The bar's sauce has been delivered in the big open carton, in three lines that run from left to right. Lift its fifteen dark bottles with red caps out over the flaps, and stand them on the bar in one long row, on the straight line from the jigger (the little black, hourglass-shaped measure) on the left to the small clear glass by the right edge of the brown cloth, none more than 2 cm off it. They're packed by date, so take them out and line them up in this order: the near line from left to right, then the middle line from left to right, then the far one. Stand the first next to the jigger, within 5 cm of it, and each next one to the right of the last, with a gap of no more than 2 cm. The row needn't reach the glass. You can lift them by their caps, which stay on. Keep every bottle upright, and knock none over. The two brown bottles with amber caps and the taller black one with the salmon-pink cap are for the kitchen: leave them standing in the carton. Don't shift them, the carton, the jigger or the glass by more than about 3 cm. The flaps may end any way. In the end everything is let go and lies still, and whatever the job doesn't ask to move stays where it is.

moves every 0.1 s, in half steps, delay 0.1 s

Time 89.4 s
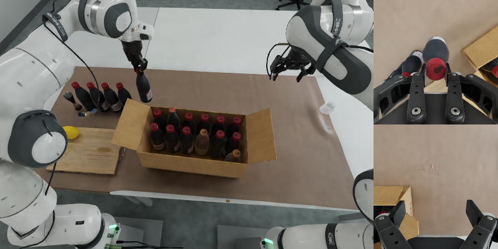C559 R596636379501600500599499488088e599580260 L444650407496600498569501428032e404590297

L476552498505498492490
L474558496505498492490
L477542490505498492490
L479536486506496494490
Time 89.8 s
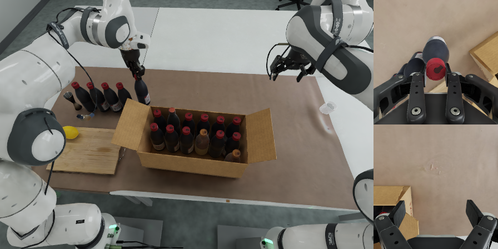C559 R596636379501600500599499488088e599580260 L439661409497600497569500428032e402590297

L481526483506496494490
L483520483506498494490
L485514483506498494490
L489508485505498492490
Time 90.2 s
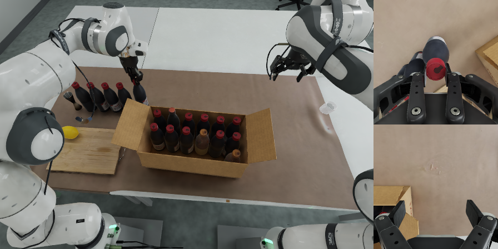C559 R596636379501600500599499488088e599580260 L435668409497600497569500428032e401590297

L491504485505496492490
L495500484507496491490
L495498486508496493490
L497496484506498494490
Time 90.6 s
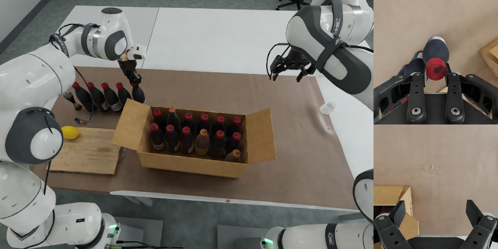C559 R596636379501600500599499488088e599580260 L433671409497600497569500428032e401589296

L497494484506498494490
L497494486506498494490
L497494486506496494490
L499494486506496494490
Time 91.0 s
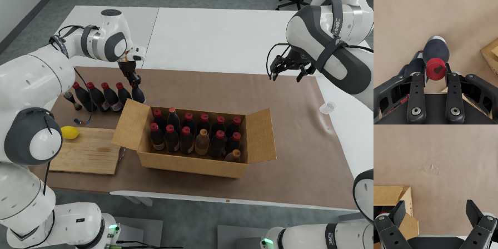C559 R596636379501600500599499488088e599580260 L433672409497600498569500428032e401589296

L499494486506496494490
L499494486506496494490
L499494488504496494490
L499494488504498494490
